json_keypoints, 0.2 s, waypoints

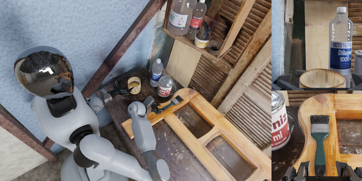R 532 -50 104, 74 5 -67, 7 -100 1, 44. L 433 231 140, 98 19 -7, 19 -98 0, 101. Camera 45 -531 1258, 29 50 -82, 86 -52 -1
{"right": {"points": [443.6, -56.0, 185.3, 529.8, -18.4, 104.3, 534.4, -82.0, 104.7]}, "left": {"points": [315.2, 208.3, 148.3, 444.2, 171.6, 140.1, 421.2, 290.5, 140.4]}}

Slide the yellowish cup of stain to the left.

{"right": {"points": [437.9, -54.8, 207.4, 525.2, -14.9, 128.1, 530.2, -80.5, 128.0]}, "left": {"points": [315.4, 208.1, 147.9, 444.5, 171.2, 139.8, 421.3, 290.7, 140.1]}}
